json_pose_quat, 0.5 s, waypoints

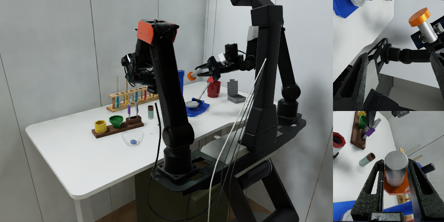R 289 -37 230, 36 93 -11, 63 -16 76, 24. L 323 118 198, 9 -94 -33, 1 -33 94, 67. Camera -496 756 501, 73 -57 -39, -61 -79 0
{"right": {"position": [0.289, -0.037, 0.230], "rotation": [0.107, -0.379, -0.641, -0.659], "gripper": 0.024}, "left": {"position": [0.323, 0.118, 0.198], "rotation": [0.578, 0.815, 0.031, 0.032], "gripper": 0.067}}

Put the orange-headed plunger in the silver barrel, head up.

{"right": {"position": [0.264, -0.026, 0.267], "rotation": [0.064, -0.222, -0.686, -0.690], "gripper": 0.012}, "left": {"position": [0.312, 0.062, 0.232], "rotation": [0.658, 0.744, 0.064, -0.092], "gripper": 0.066}}
